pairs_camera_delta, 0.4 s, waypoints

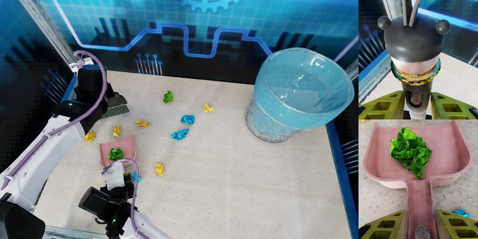R -212 211 704, -20 -30 93, 97 -22 14, 25. L -288 -121 662, -38 -46 80, 90 -37 21, 23. Camera 763, -1 -45 -89

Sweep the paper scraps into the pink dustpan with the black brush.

R: position x=+4 y=-1 z=+4 rotation rx=+0.5 ry=+1.0 rz=+0.3 grip=-25 | L: position x=-5 y=+1 z=+10 rotation rx=+0.0 ry=-2.3 rz=-1.2 grip=-23
